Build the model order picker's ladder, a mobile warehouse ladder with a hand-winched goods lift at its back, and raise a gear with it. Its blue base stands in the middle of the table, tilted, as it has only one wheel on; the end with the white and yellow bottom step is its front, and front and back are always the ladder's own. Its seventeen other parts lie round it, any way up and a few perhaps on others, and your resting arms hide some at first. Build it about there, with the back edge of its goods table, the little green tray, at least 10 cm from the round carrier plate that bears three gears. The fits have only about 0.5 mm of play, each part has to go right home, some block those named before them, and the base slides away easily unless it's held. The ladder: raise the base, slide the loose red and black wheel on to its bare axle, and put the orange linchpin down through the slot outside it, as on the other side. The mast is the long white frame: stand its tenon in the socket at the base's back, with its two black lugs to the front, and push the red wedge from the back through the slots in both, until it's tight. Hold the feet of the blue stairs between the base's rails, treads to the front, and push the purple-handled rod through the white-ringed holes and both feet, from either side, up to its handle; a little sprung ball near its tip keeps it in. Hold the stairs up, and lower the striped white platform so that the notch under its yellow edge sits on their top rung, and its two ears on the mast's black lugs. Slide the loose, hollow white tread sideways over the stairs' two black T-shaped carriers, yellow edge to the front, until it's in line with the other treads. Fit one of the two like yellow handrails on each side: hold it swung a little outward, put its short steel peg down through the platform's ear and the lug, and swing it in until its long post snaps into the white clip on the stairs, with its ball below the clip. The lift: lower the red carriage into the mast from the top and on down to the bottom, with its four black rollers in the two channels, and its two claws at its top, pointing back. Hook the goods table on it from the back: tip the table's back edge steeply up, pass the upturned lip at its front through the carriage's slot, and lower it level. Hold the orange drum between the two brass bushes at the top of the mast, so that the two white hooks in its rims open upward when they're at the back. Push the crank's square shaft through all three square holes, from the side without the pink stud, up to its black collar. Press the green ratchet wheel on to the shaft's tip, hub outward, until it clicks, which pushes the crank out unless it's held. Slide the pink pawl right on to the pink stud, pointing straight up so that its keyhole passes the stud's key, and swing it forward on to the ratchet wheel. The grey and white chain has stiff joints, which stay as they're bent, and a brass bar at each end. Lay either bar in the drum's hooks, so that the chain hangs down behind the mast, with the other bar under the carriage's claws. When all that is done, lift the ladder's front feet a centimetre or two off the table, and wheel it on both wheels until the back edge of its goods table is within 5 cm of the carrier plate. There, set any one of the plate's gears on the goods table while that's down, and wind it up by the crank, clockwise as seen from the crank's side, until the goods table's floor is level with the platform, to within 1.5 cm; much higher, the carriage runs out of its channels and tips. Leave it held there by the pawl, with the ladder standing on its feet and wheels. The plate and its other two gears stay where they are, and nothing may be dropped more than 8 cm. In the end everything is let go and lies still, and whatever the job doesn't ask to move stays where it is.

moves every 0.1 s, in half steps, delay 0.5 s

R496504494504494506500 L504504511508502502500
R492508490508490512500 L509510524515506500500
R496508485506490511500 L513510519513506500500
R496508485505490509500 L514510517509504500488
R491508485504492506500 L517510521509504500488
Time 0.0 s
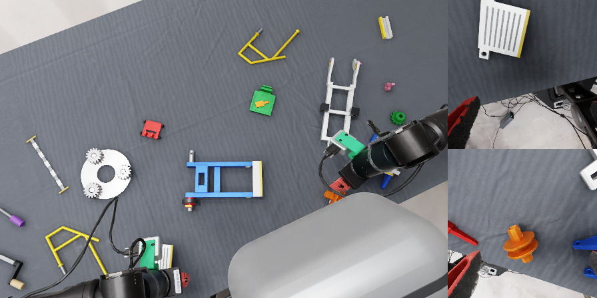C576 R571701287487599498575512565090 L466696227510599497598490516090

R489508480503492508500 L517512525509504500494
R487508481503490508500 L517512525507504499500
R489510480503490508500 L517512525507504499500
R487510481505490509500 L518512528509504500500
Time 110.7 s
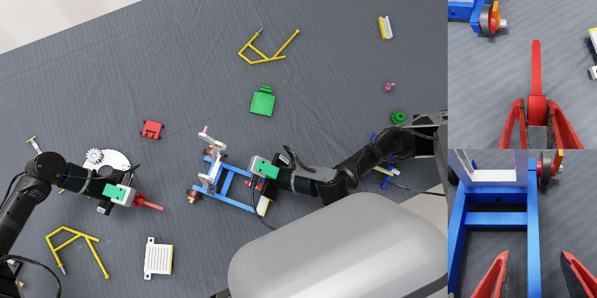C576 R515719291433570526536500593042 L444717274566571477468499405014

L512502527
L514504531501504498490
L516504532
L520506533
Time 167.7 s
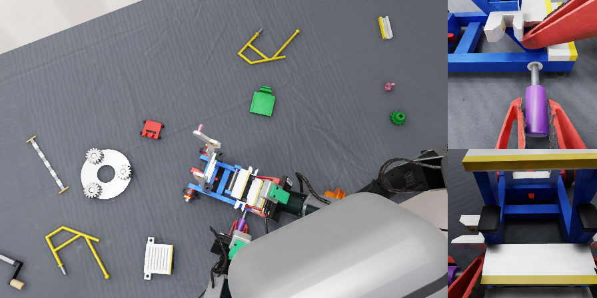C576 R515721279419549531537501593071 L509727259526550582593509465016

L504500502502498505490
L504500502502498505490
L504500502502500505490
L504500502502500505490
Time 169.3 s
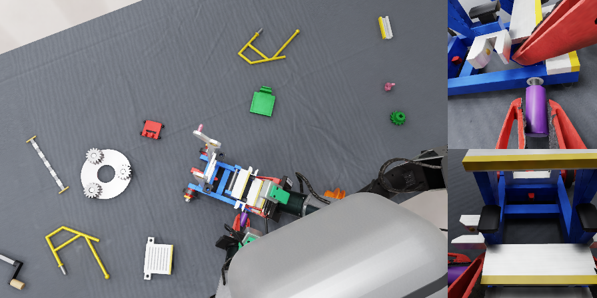C576 R515721279419549531537501593071 L510727262517548586590528466016

L500500500
L501500503
L500500504
L502500505
L504500506
L503498508
L502498510
L504498511
L503498512
L503498512
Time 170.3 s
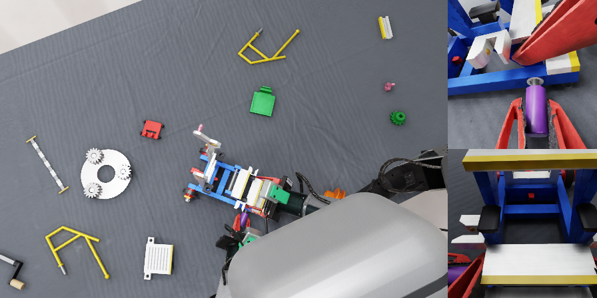C576 R515721279419549531537501593071 L510727263517548586590529466016

R498500499 L503498512
L502498510
L500498509
L501498507
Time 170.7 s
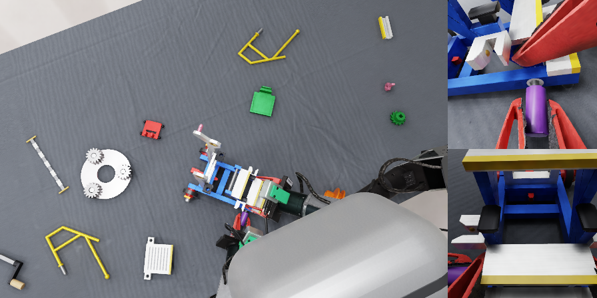C576 R515721279419549531537501593071 L510727263517549586590528467016

L501498507
L500498504
hold
hold
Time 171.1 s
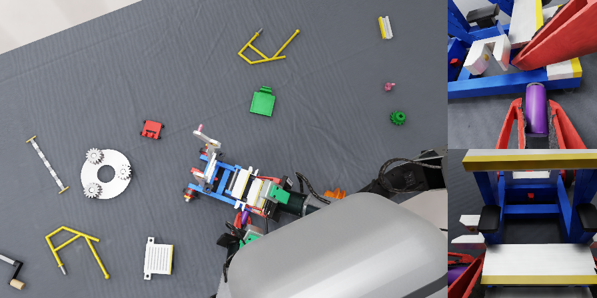C576 R515721279419549531537501593071 L511727264517549586590528466016

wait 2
L500500500500500500514
L499502497500500500507
L499504497
L496512489
L494506480
L492502470
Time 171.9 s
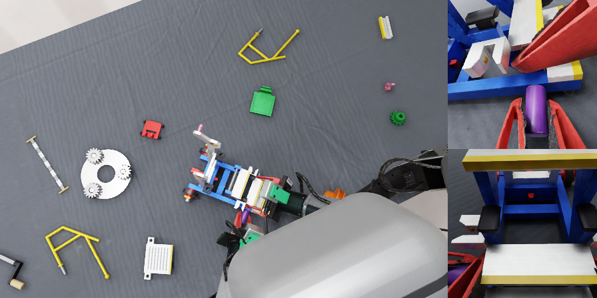C576 R515721279419549531537501593071 L511727264517549586590528466017

L489500462495500502500
L486504454493502506500
L483504455494502508500
L483504455494502508500
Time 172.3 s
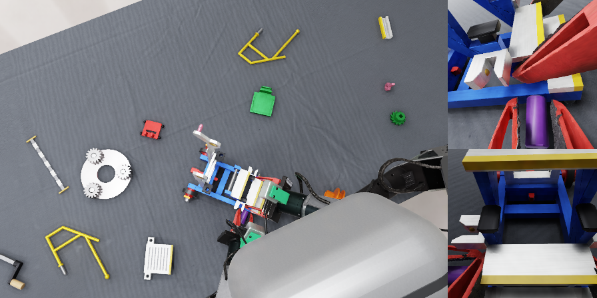C576 R515721279419550531537501593071 L511725266518547587590528467023

L481506456492504512500
L475508458493508516500
L473510459494510517500
L475512462493508515500
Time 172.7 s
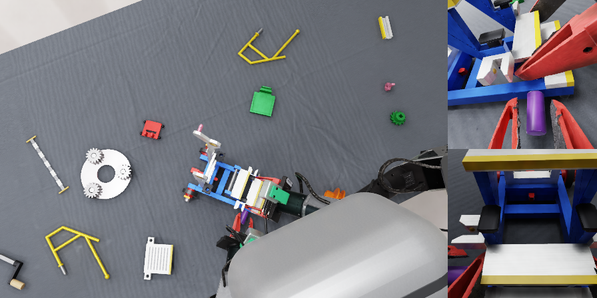C576 R515721279419549531537501593071 L510722261518546587589530465023

L475512464493510519500
L475510464494512522500
L471510463493514521500
L479512468492508512500
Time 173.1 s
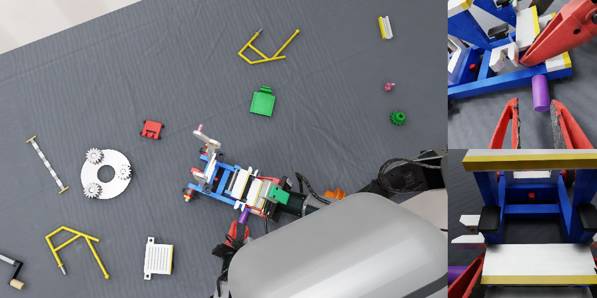C576 R515721279419549531537501593071 L507721257518547586583539461023

L476510471495508515500
L474508470497512521500
L470508469494514522500
L468510468494514522500
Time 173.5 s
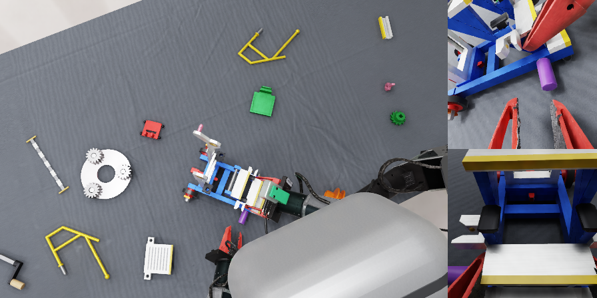C576 R515721279419549531537501593071 L503720253519550584573550453023

L468508468494514522500
L469508471494514522500
L469506472496514522504
L467506472495516524500
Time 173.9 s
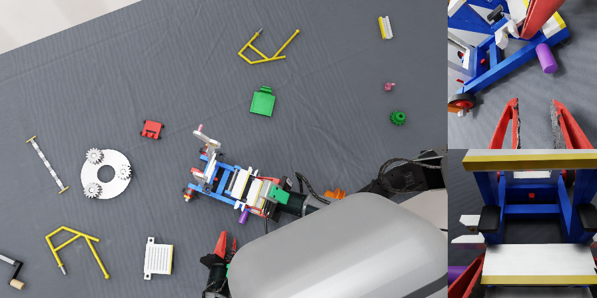C576 R515721279419549531537501593071 L500720250520552583563558448023

L469508471494514522500
L469506472496514522500
L469506472496516522500
L470506473495514520500
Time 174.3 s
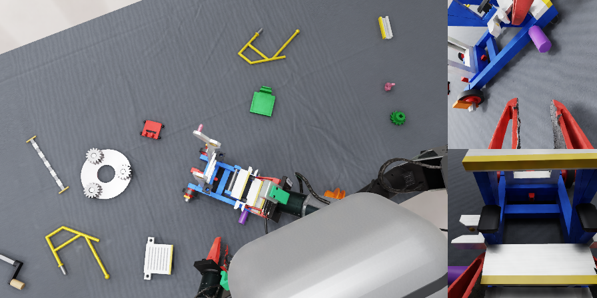C576 R515721279419549531537501593071 L495720246521555581547566442024

L468506474496514522506
L469504472495516524506
L470506473495514520500
L470504473495514520500
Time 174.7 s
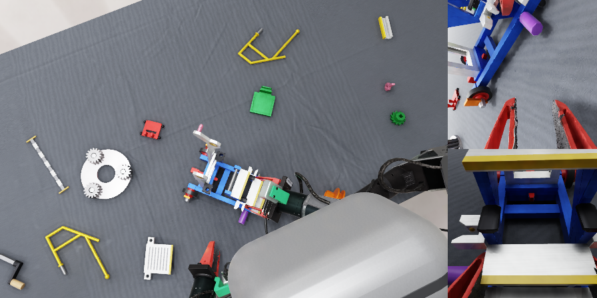C576 R515721279419549531537501593071 L491720243522558578530573438026

L467504472495518524500
L470504473497514521500
L468504474497514521505
L469504472496518522505
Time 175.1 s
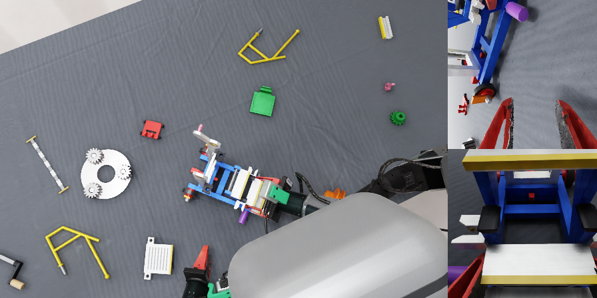C576 R515721279419549531537501593071 L487719241522561576512576436031

L470502473495514520500
L468502474495514520500
L469502472496518522500
L468504474495516520500
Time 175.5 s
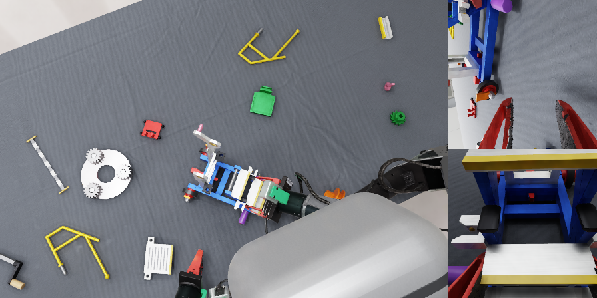C576 R515721279419549531537501593071 L482719238523563574493577436033

L468502474495514520505
L468500474496518522505
L472502474495516520500
L468502474495514520500
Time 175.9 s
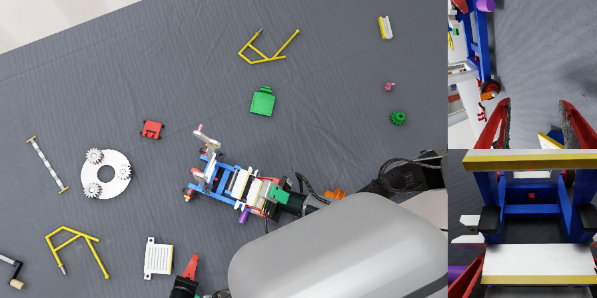C576 R515721279419549531537501593071 L478718235523566571473575439036

L468500474496518522500
L470500475495514520500
L470500475495514520505
L470498473497518521505
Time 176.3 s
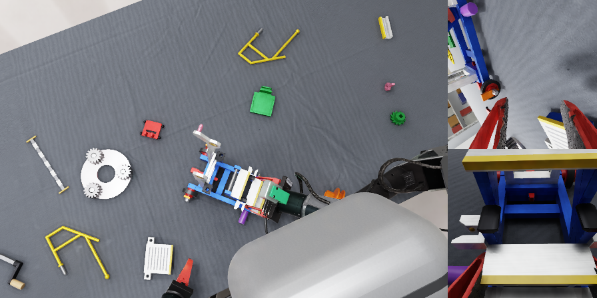C576 R515721279419549531537501593071 L474718232523569569456570444040

L470500475496516518500
L468500474495516520500
L466500473496518522500
L468500474495514520500
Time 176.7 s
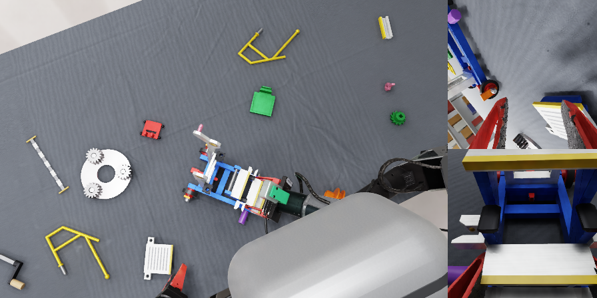C576 R515721279419549531537501593071 L469717229521572566440563451042

L468500474496516518500
L470498475495520520500
L467500476495514520500
L466500478496514518500
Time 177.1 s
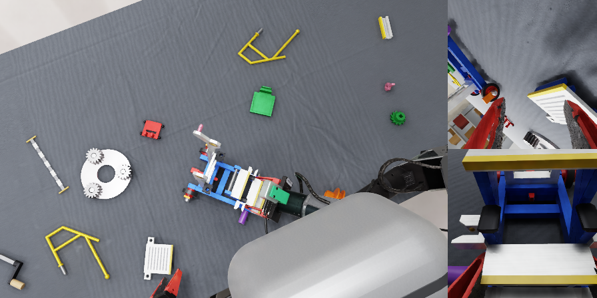C576 R515721279419549531537501593071 L465716227521574564426554461045

L469500477495518520500
L465502475495516520500
L475502482497506512500
L475504482495506511500
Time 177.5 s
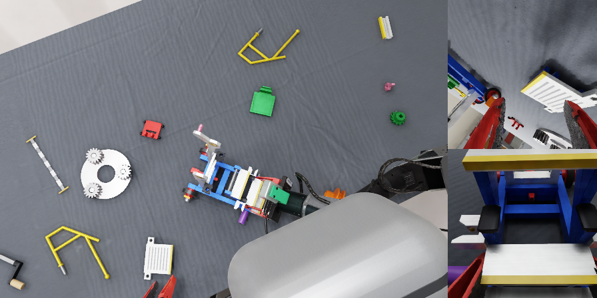C576 R515721279419549531537501593071 L460715224520577561415545471045

L476504480496512514500
L472504480495512515500
L473504481496510514500
L481504485496504509500
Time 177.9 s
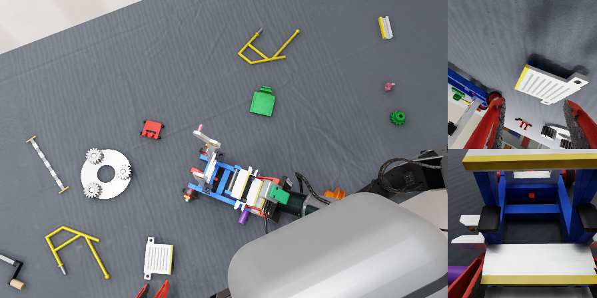C576 R515721279419549531537501593071 L457715222519579559409536481045

L481506485496504509500
L481508485496508509500
L478508486495508511500
L480508486495506511500
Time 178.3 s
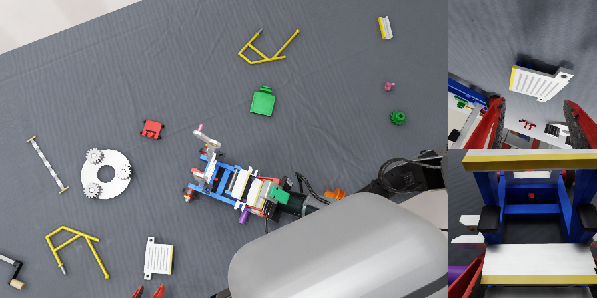C576 R515721279419549531537501593071 L454714221518580558405529490045

L482506487496504509500
L482508487497504507500
L484508486497504507500
L486508487497504507500
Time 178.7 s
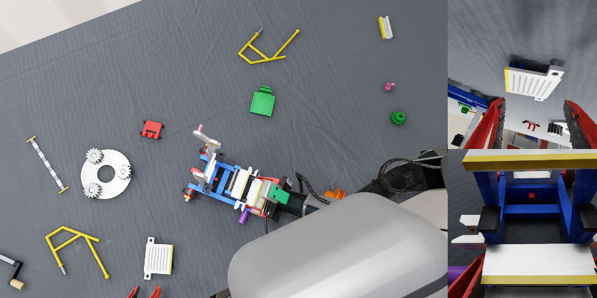C576 R515721279419549531537501593071 L452715220517581556403523496045

L490508489496502505500
L492510490
L493510492
L493510490497500503500
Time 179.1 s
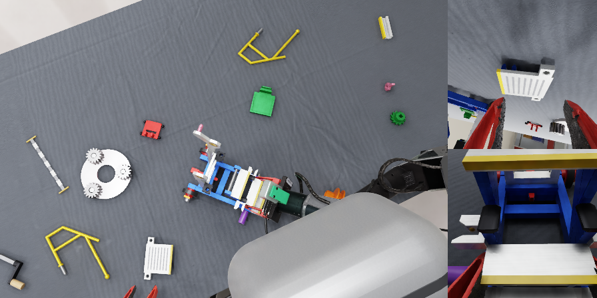C576 R515721279419549531537501593071 L450715220516581556402519501045

L493508490496502505500
L493510490
L493510492
L493510492497500503500
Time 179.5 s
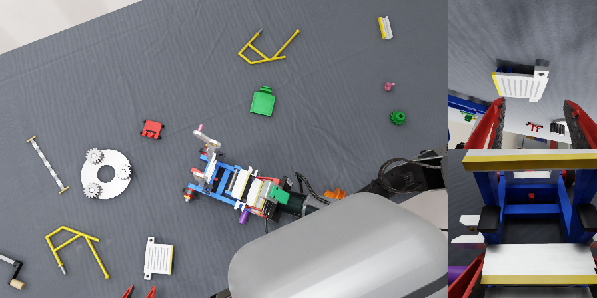C576 R515721279419549531537501593071 L449716220515582556401517502045

L493510490
L493510490497502503500
L495510491
L495508491
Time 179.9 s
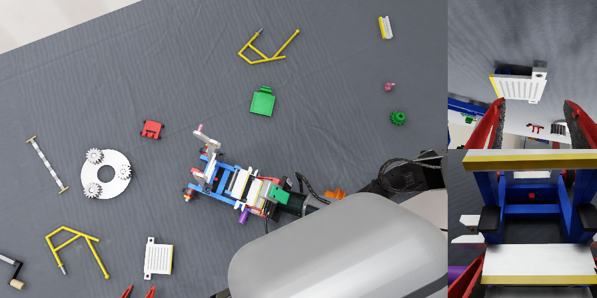C576 R515721279419549531537501593071 L448717221515582555401516503045

L495508491
L494506489
L494506489
L495506487
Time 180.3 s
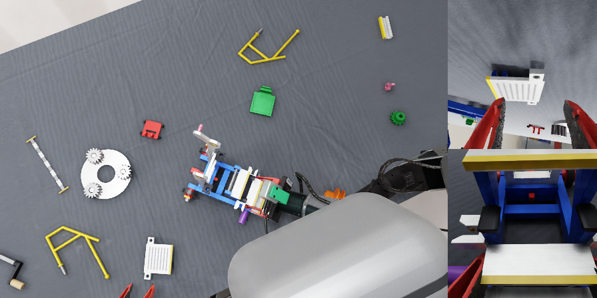C576 R515721279419549531537501593071 L448718221515582555401515505045

L495506487
L496504489
L499504493
L500502496
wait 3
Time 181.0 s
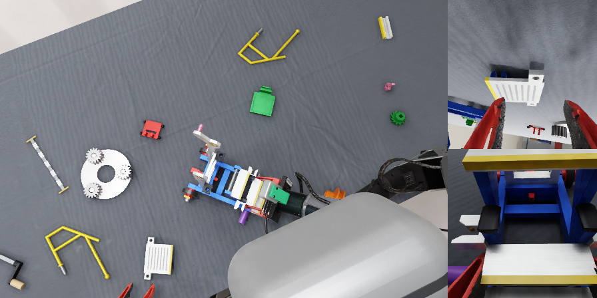C576 R515721279419549531537501593071 L448718221515582555401515505045

L501508503
L501516507
L502518510
L506516511500500500500
L504516511
L504514511
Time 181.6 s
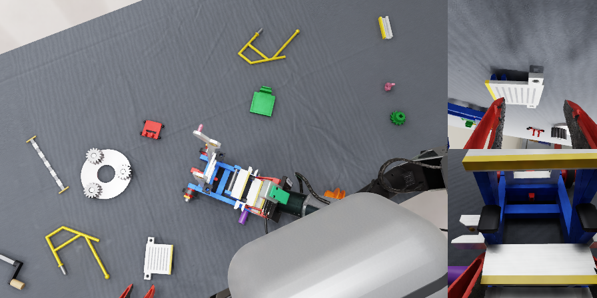C576 R515721279419549531537501593071 L448719220515583554401514505045

L502512510
L503508508
L501506507
L503506508
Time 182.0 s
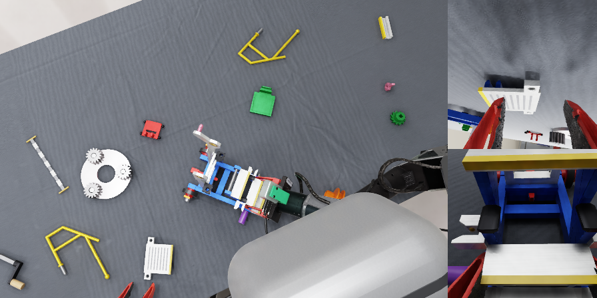C576 R515721279419549531537501593071 L447722222514583554401514504045

L502508510
L502508510
L501506507
L501506507
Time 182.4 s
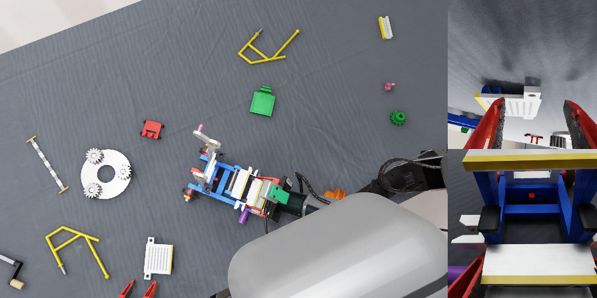C576 R515721279419549531537501593071 L448724223514583554401514504045

L501504507
L501504507
L501504507
L499504506
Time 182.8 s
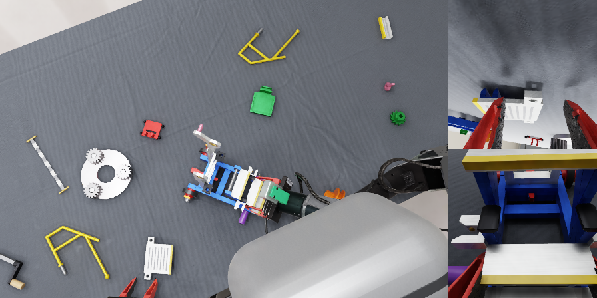C576 R515721279419549531537501593071 L448725223514583554401514504045

L501504507
L501504507
L501504507
L499504506
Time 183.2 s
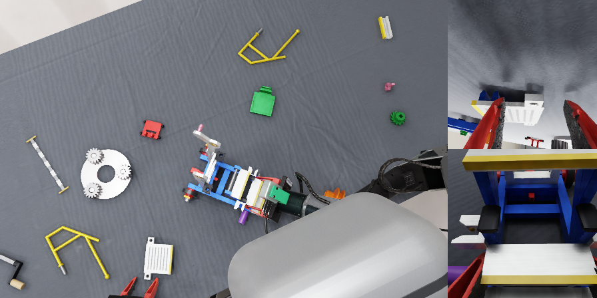C576 R515721279419549531537501593071 L448726224514583554401514504045

L499504506
L501504507
L501504507
L501502507
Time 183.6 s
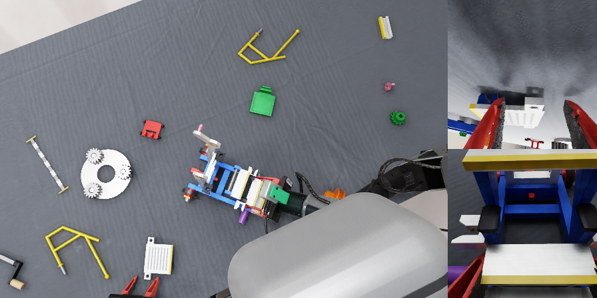C576 R515721279419549531537501593071 L449727224514583553401514504045

L499500506502500501460
L498498505502500501460
L498498504502500501470
L498498504502500501485
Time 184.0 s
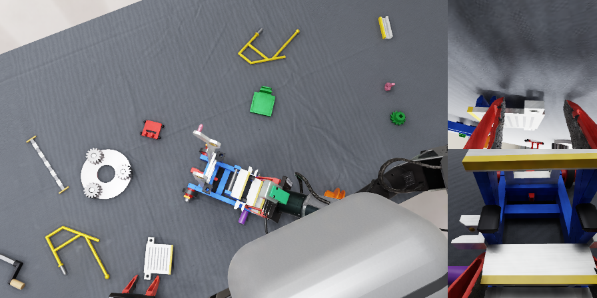C576 R515721279419549531537501593071 L449728225514583553401514504045

L498500504502500501485
L501500503500500500485
hold
hold
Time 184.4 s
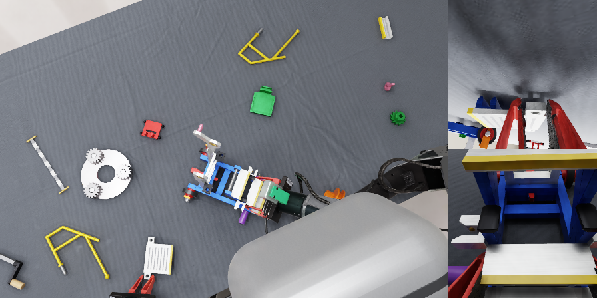C576 R515721279419549531537501593071 L449728225514583554401514504016

hold
hold
L500486500
L500476500
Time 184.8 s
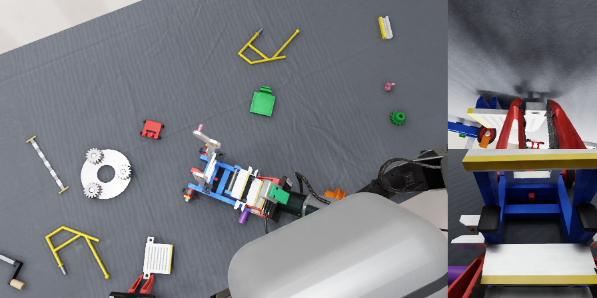C576 R515721279419549531537501593071 L449728225514583554401514504016

L499466502
L496464500
L496466500
L499468502
L501466503
L503464503
L502464505501502503490
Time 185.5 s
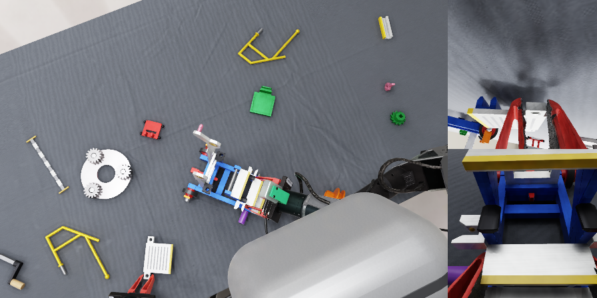C576 R515721279419549531537501593071 L449724226514583553401514504016

L502464505
L502462505
L502462505
L500468504
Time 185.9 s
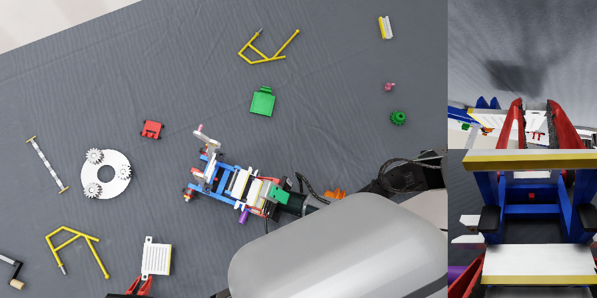C576 R515721279419549531537501593071 L449719226514584553401514504016

L504468506
L505466504
L508464506
L506464507504502502490
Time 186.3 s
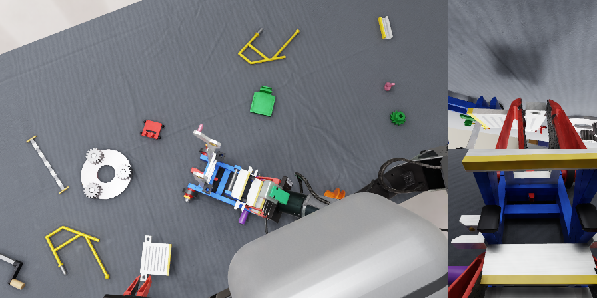C576 R515721279419549531537501593071 L450713226514584553401513504016

L507464508
L506464507
L506464507
L505464509502502501490
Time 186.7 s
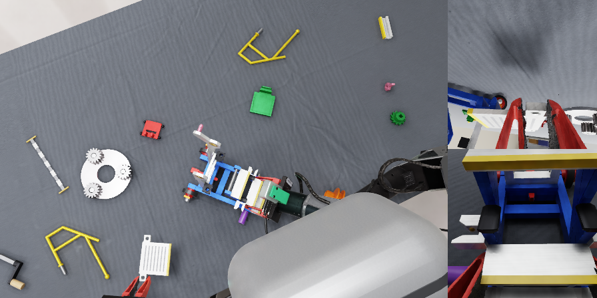C576 R515721279419549531537501593071 L451707227514584553401513504016

L507464510
L508464512
L508464510504504502490
L510464511
